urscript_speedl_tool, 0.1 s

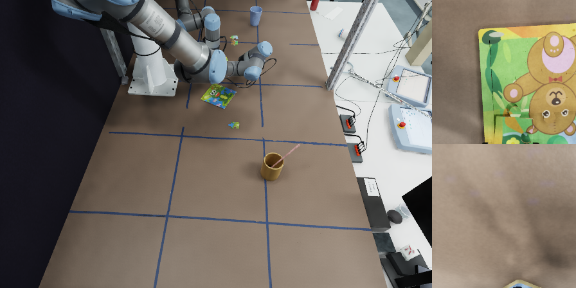R 91 985 1223, -50 75 43, -65 0 -76, 0. L -22 984 1207, 0 100 0, 99 0 16, 50. Camera 1004, 0 82 57, 100 0 0

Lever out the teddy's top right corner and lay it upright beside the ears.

speedl(in_tool([0.000, 0.000, 0.000, 0.00, 0.00, 0.00]), a=5) # right
rq_move(254) # right
speedl(in_tool([0.000, 0.007, -0.006, 0.00, 0.00, 0.00]), a=5) # left
rq_move(111) # left
